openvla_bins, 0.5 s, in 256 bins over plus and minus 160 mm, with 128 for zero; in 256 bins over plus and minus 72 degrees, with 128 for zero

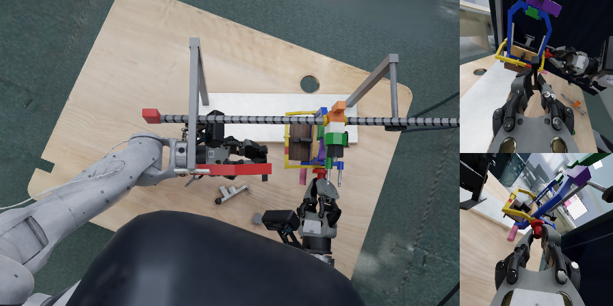R 186 60 930, 10 -97 21, 70 -8 -71, 16. L 64 10 949, 100 -2 -1, 1 89 -46, 6. Camera 1092, 0 -16 -99

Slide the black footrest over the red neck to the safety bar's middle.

128 128 128 128 128 128 0 147 121 162 158 109 137 0
